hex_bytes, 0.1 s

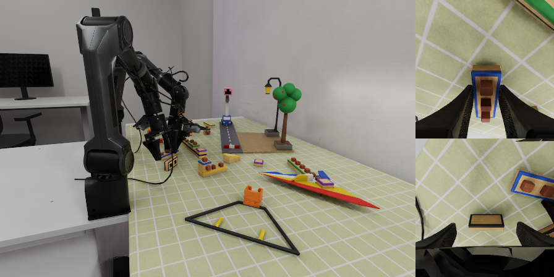R -142 267 740, 24 96 -11, 37 2 93, 95. L -142 297 855, -17 96 -22, 81 1 -58, 31. Camera 319, 0 28 96, 100 -1 0

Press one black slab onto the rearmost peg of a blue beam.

8007FD8268008008001058057FC7FF800800800FFF
